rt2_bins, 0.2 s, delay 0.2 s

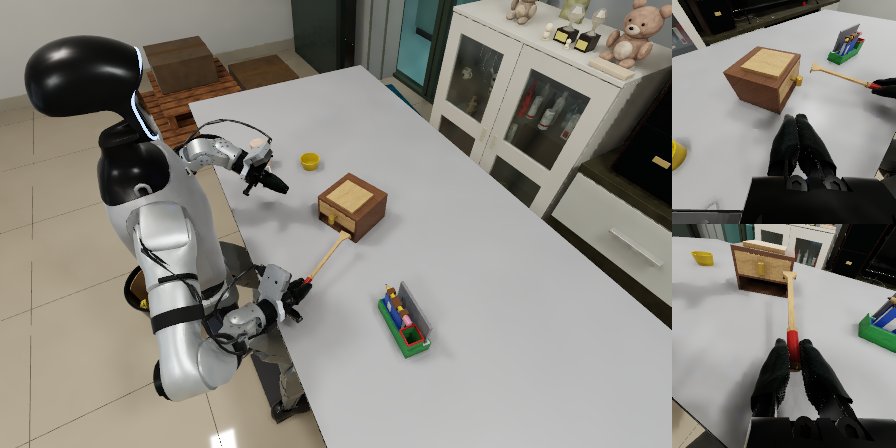R 201 -140 42, 88 38 -28, 42 -90 12, 12. L 257 94 112, 65 -64 -42, -70 -71 0, 0. Camera 63 -555 719, 31 59 -74, 89 -46 0

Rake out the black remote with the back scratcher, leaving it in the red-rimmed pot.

0 127 129 127 129 130 129 255 128 128 128 128 128 128 255
